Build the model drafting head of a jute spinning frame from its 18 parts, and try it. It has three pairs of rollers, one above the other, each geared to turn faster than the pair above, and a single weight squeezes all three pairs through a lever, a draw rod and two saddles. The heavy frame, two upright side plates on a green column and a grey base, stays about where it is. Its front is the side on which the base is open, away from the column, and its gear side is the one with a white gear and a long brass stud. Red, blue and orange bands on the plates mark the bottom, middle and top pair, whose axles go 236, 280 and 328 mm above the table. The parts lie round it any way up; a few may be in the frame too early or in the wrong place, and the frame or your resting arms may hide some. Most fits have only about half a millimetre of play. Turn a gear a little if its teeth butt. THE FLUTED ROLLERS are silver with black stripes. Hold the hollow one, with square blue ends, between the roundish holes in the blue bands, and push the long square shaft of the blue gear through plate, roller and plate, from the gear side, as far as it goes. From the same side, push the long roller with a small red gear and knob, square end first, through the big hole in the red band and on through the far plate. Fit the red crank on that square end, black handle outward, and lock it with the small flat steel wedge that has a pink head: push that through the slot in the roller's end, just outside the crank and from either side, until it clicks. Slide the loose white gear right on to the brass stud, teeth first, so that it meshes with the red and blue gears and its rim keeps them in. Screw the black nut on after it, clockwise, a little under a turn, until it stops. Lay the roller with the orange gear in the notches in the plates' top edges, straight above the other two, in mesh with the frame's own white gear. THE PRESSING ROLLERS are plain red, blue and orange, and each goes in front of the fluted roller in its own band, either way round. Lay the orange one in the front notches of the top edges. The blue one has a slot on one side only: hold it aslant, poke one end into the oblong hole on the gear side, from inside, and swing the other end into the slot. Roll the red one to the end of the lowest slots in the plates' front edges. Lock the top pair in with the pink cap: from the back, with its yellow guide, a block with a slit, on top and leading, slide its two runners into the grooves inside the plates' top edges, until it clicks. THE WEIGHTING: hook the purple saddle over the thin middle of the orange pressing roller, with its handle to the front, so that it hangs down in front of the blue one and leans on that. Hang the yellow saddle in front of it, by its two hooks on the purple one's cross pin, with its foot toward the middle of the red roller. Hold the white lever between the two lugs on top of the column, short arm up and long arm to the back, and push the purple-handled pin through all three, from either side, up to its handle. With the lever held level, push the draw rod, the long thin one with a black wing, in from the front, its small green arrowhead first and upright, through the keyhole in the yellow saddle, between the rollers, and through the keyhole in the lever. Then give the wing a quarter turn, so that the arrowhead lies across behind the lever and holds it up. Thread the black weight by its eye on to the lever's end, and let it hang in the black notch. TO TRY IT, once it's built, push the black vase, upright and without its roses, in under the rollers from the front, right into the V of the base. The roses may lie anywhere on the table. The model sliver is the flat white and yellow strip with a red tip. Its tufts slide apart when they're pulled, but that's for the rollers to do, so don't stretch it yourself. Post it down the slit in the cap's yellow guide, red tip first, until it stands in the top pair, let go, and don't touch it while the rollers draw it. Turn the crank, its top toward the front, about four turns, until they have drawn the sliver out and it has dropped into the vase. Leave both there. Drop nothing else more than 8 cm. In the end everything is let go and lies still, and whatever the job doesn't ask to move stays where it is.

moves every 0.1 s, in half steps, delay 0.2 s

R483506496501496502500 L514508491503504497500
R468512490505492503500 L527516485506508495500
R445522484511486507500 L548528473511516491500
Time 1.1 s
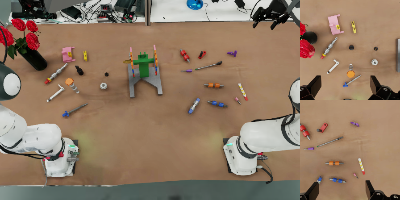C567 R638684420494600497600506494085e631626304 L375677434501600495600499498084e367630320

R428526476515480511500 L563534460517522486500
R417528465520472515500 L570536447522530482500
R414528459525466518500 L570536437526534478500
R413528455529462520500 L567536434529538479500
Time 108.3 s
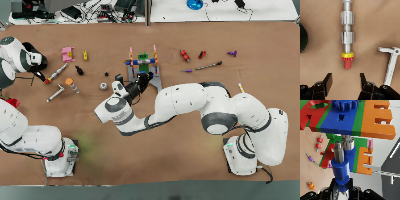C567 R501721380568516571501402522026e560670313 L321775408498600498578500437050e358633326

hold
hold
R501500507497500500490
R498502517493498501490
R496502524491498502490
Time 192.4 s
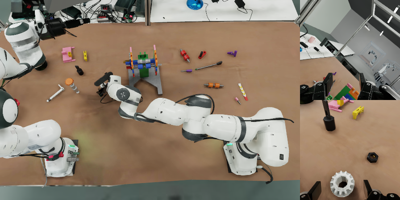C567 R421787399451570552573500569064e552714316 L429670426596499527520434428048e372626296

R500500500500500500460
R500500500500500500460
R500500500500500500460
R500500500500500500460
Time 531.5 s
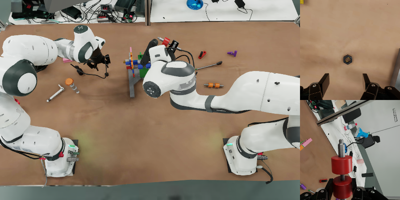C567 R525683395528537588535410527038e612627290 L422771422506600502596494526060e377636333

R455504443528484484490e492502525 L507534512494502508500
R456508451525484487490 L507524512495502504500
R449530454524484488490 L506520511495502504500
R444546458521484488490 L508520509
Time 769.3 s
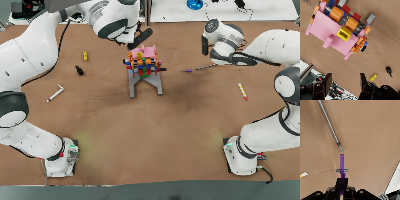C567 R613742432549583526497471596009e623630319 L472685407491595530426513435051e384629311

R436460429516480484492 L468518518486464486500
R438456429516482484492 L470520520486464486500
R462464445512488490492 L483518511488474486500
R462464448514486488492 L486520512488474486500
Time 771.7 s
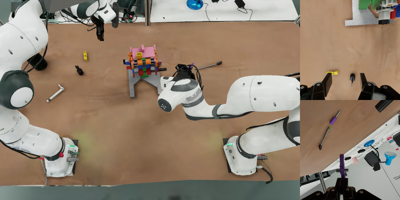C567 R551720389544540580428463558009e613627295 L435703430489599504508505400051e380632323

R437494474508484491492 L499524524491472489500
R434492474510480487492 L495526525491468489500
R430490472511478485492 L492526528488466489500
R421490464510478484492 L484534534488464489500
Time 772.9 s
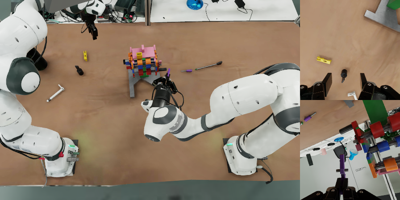C567 R518712374522518596407473526009e601632307 L418715441492599493551498414051e378638335

R419496481511476475492 L476550546491462492500
R423496491512472474492 L476552546489458493500
R420496501514468470492e477514506 L479552546489454493500
R427496522514470470492 L476556549489452493500
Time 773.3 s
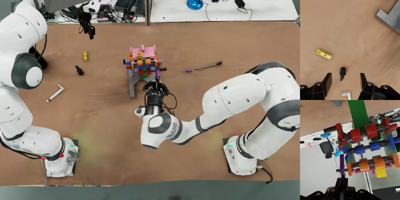C567 R505710370510510599402482512009e596635310 L410722447494599489566496425051e377641341

R431498536513472471492 L469560554491452495500
R447502536508478478492 L477554548491460495500
R464506541506484482492 L477556548491460495500
R475510542504486486492 L477558548492460496500
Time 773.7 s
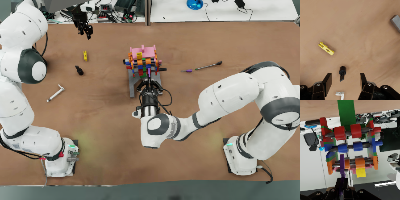C567 R496708374497502600400493497009e594636312 L402730452496599484581494441051e376647348

R481510537501488489492 L483552542492464496500
R486512524499492490492 L480558545492462496500
R490512513498494491492 L479564546492458496500
R491510505498494491492 L485556541493464498500
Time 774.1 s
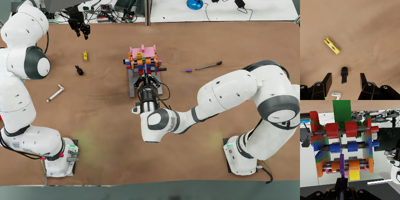C567 R493708379493499600400496493009e594637314 L395737457497598480590493456051e375653354

R491510502498494491492 L483562542493460498500
R491510502498494491492 L483568542492458499500
R491510502498494494492 L493554535493464498500
R493510504498494494492 L491562536492462499500
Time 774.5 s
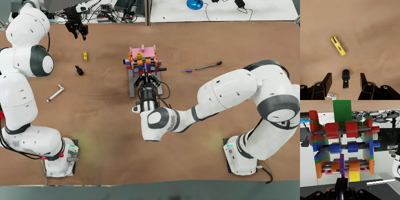C567 R493708379493499600400496493009e594637314 L389746462500597477597494475051e374660361

R493510504498496494492 L488568536493458501500
R493510504498496494492 L487580534491452502500
R493510504498496494492 L488586533491454502500
R493510504498496494492 L497572528493464501500
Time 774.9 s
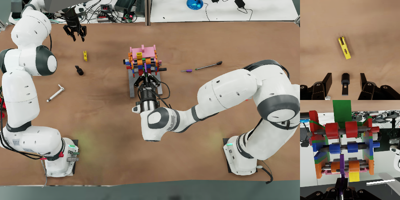C567 R493708379493499600400496493009e594637314 L383754465502596473600496494051e372669366

R494510502498496494492 L505566522494472499500
R494508502499496493492 L513556515497476500500
R497504503 L516548510497480500500
R496504501 L518542509499482498500
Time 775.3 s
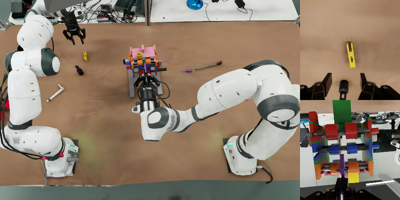C567 R493709379492500600400498492009e594637314 L379765467504595470599499510051e371678370

R497504500 L517532512500486497500
R497504500 L520530512500488497500
R497504500 L520528512503490497500
R497504500 L521530513503492497500
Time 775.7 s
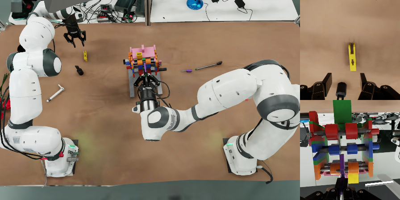C567 R493709380492500600400498492009e594637314 L379769466505595468599500516051e370680371

R497504500 L522532511503492497500
L520534509503492497500
L522534508503492497500
L522528508503492497500
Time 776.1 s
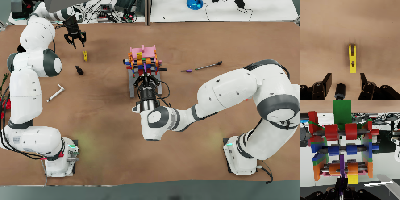C567 R492709380492501600400499492009e594637314 L379771466505594468598501518051e370681372

R502500496 L520522509503494497500
L520518509503494497500
L520516509503494497500
L520516509503494497500
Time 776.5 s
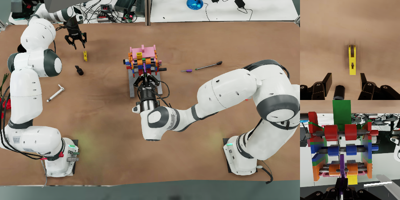C567 R492709380491501600400500491009e594637314 L379773466505594468598501519051e370682372

L520516509503494497500
L520516509503496497500
L520516509503496497500
L520516509503496497500
L520516509503496497500
R502496499 L520516509503496497500
R502496499 L516514507
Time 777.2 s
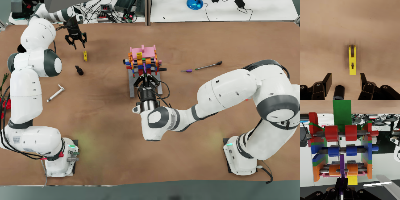C567 R492710380491501600400500491009e594637314 L379773466506594468598500520051e371682372

R502496499 L512512505
R502496499 L508506504
R502496499 L504502502
R502496499
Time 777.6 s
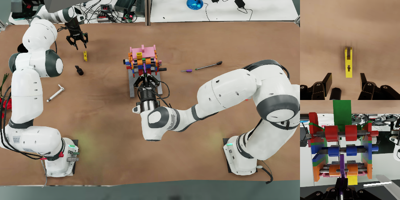C567 R492710380491501600400500491009e594637314 L381775466507595469598500521051e371682372

R502496499
R502496499
R502496499
R502496499
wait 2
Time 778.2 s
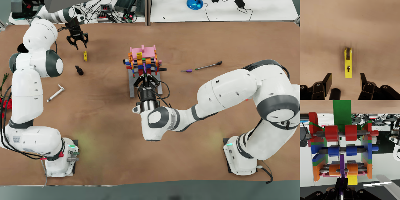C567 R492709379491500600400500491009e594637314 L381775467507595469598499521051e371683372

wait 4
R501500507501500502492
R500500516
R499500524504500505492
R499500527505500503492
R498502523504500505492
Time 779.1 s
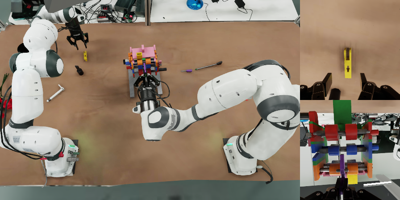C567 R492709380491500600400500491009e594637314 L381775467507595469598500521051e372683372

R497504521
R495506522502500506492
R494508521
R494510524
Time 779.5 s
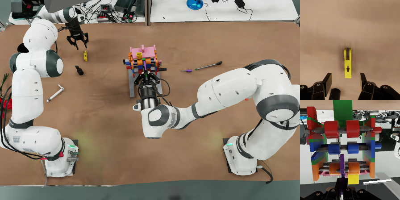C567 R493708383491497600400500491009e594637315 L381775467507595469598500521051e372683372

R494512524
R493512519
R491514518
R490514513
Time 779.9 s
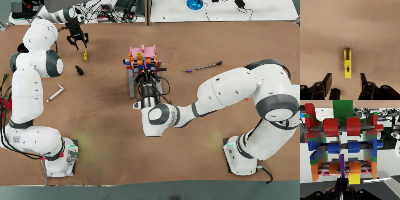C567 R493707384491496600400499491009e594637315 L381775467507595469598500521051e372683372

R490514513
R490514513
R490514513
R490514513
R490514513
R491514510
R491514508
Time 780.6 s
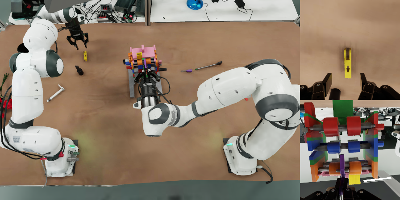C567 R493707385491496599400499491009e594637315 L381775467507595469598500521051e372683372

R491510505
R493504501
R494502499
R494500499
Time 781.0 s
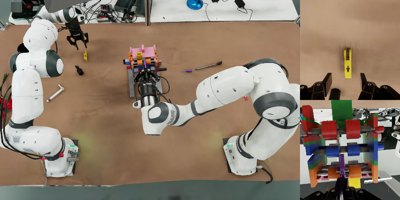C567 R492709386491496600400498491009e593638317 L381775467507595469598500521051e372683372

R494500499
R494500499
R496500498
R496502498
R496502498
R496502498
R496502498
R496502498
R496506498
R497508497
R499510498
R500510497
R502510499
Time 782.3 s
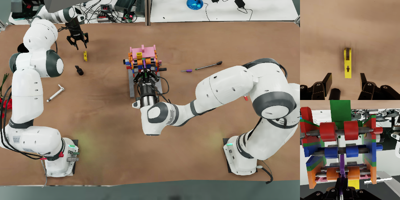C567 R492710386491497600400498491009e593639317 L381775467507595469598500521051e372683372

R502510499
R502506499
R503502497
R503500497
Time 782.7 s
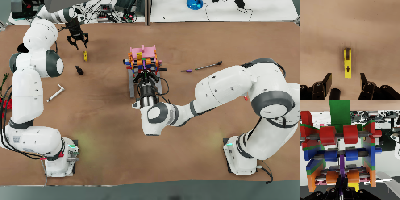C567 R491711386490498600400498490009e592639318 L381775467507595469598500521051e372683372

R503500497
R503500497
R503500497
R503500497
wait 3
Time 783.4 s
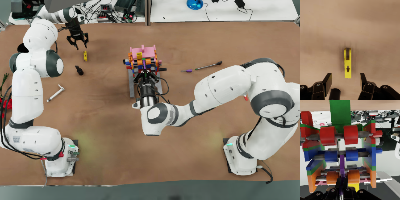C567 R492711386491497600400498491009e592639318 L381775467507595469598500521051e372683372

hold
hold
hold
R500500500500500500520
R500500500500500500520
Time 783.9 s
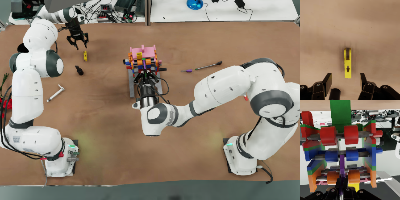C567 R492711386491497600400498491009e592640318 L381775467507595469598500521051e372683372

R500500500500500500520
R500500500500500500510
hold
hold
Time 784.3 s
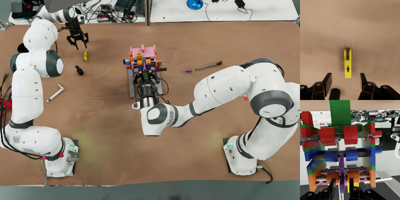C567 R492712386491497600400498491029e592640318 L381775467507595469598500521051e372682372

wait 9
L501520494497500497500
L504542489
L502540490
L505548491496500495500
L505546491
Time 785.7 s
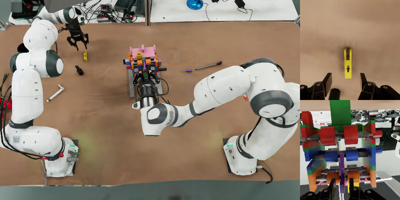C567 R492712386491497600400498491029e592640318 L382778465508594468598499521051e372682372

L506546495
L506546498
L504542499
L506536501
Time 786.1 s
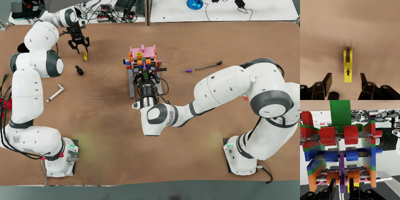C567 R492712386491497600400498491029e592640318 L382783463508594466597499522051e372683372

L506530501
L507528502
L506528501
L506528501
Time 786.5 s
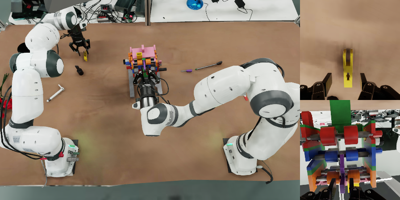C567 R492712386491497600400498491029e592640318 L382787462509594466597499523051e372683372

L505524503
L505518503
L505512506
L506510508
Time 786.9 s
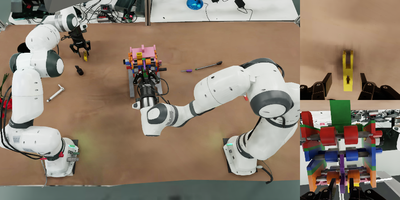C567 R492712386491497600400498491029e592640318 L382789461509594466597499523051e372683372

L506510508
L506510508
L506510508
L504510507
L504510507
L504510507
L504510507
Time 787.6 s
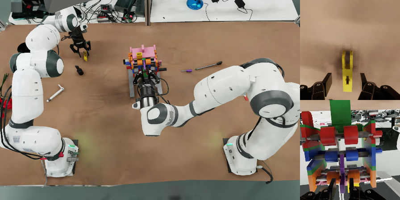C567 R492712386491497600400498491029e592640318 L382789461509594466597499522051e372683372

L504510507
L504510507
L504510507
L504510507
L502508506
L502506506
L501502507
L501500507
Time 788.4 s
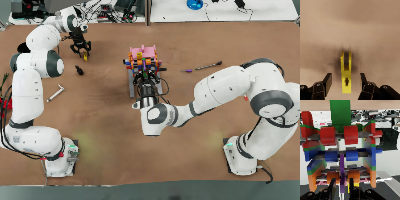C567 R492712386491497600400498491029e592640318 L383790461509594466598498521051e372683372

L501498507
L501498507
L499498506
L499500506
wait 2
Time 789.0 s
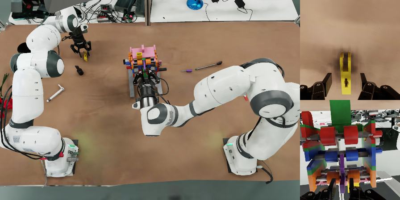C567 R492712386491497600400498491029e592640318 L383790462509594467598498521051e372684372

L500500500499500498460
L500500500499500498460
L499498498499500498460
L499498498499500498465
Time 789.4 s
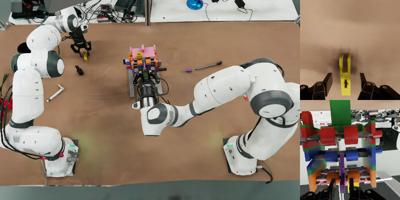C567 R492712386491497600400498491029e592640318 L383790462510594467598497521034e372684372

L499498498499500498480
L497498497498500501482
L496498498498500501482
L496498498498500501482
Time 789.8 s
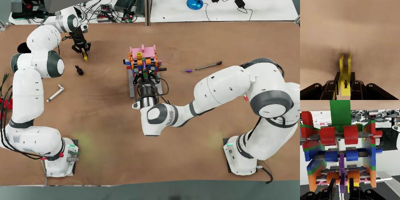C567 R492712386491497600400498491029e592640318 L383790462510594467598497521018e372684373

L496498498
L496498498
L497498497
L497498497
L497498497
L497498497
L497498497
L496498495
L496498495
L496498495
L496498495
L496498495
L496498495
L497498497
L496498498
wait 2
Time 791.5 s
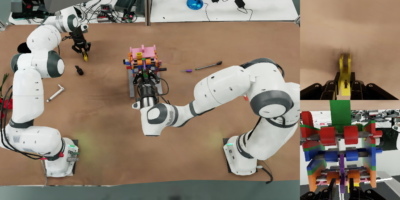C567 R492712386491497600400498491029e592640318 L383790462510594467598497521018e372685373

hold
R501500486 L497486500
R504502473 L497472500
R505502459 L497458500
R509500451 L499446498
R514498444 L499428496500498503490
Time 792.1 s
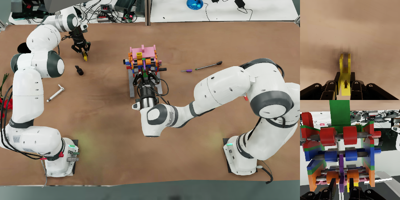C567 R491712384491498600400497491029e591639317 L383788462510594466598497521018e372684372

R518498441 L499414490497498505490
R540502436495514491522 L506390482496496508490
R560508432487526482522 L509374477495496512490
R583510428478534474521 L518360469496498517490
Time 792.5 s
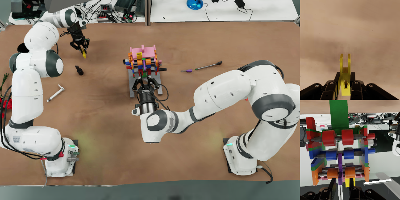C567 R492713376492500600400498492029e591639314 L383778462510593465598497521018e372681371

R596512428473538468509 L525352461497498521490
R598512437468540467500 L528350453496500527490
R597512448463542465500 L532352448496500529490
R598518458459544466500 L534356441497500531490
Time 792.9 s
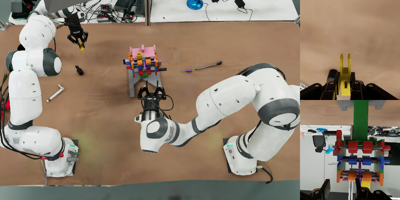C567 R505717364512515598401511510050e592637311 L388758458506593463597503522018e374673368

R600522467455546467500 L535362439499500530490
R605528473452546470500 L540368436502500530490
R609530477450544471500 L543372430502500530490
R614532481448544475500 L547376425504500530490
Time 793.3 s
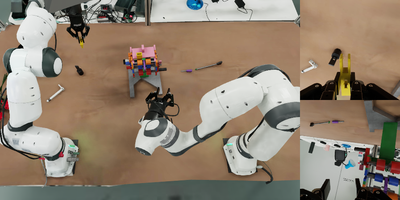C567 R520721357537533587408529528050e595635309 L395736450495592460597514521018e380664362

R617532484445542478500 L550380419506502532490
R619532490445542484500 L555388416507502530490
R617534494443540488500 L555392410509504529490
R608534501442540493500 L558400405511504532490
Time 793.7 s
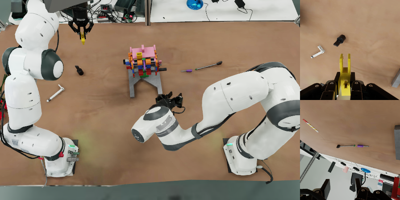C567 R537728353559550563420546538050e598634310 L405717440483591462594526521018e386657355

R602534504444538495500 L559406402515506534490
R601538509443538500500 L565412397518508534490
R605542511444538505500 L568418394521508532490
R602542516445538509500 L573428390525510534490
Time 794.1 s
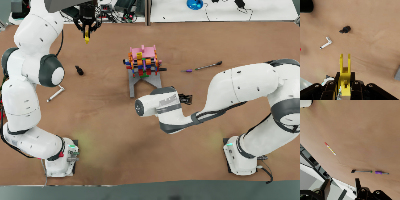C567 R551734353571564531429559540050e604632311 L417702428470590468591538520018e392649345

R599538519446538514500 L573434390530510533490
R597540523447538518500 L575446390534512532490
R597544526450540521500 L577454389537514529490
R591544525452540527500 L575464393543516527490
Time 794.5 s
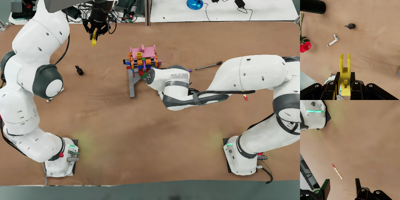C567 R564740356568573496433564539050e610631313 L431691413456588481585548521018e396643333

R583544525455542530500 L573474397546518524490
R577544527457542533500 L574486405549518519490
R572544531460542536500 L576496410550520513490
R568546535464542541500 L577508415553522508490
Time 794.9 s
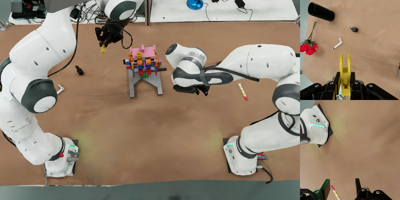C567 R576747363550579464433562541050e615630316 L446685397444583501581554525018e398638322

R562552540466544541500 L580516418555522506490
R556558545469544544500 L572524427557524502490
R551562552472546547500 L566528435557526500490
R538560552476546549500 L567540439556526495490
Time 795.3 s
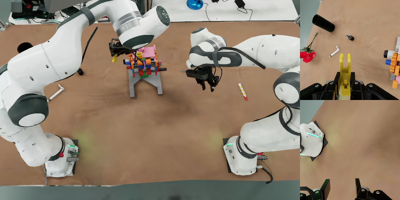C567 R586752371521581445432553551050e622631322 L461686384442577525581551530018e398634312

R528554555480548548500e556534573 L568548438553526492490
R519552567486548548500e557538575 L569558442552528488490
R514554579490548547500 L569564445554530486490
R506556589496550545500 L564572455551532483490
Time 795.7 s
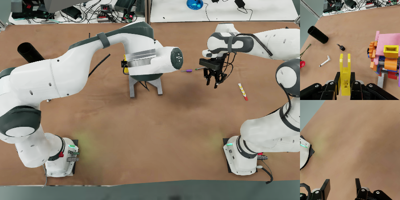C567 R593760382485578440437540567050e630635330 L474693374448569550585541533018e398633306

R503558594499550545500 L557576463550532482490
R491558596503552544500 L551578473547534479490
R484556597506552542500 L546580483545534476490
R471552594511552538500 L539584494542534475490
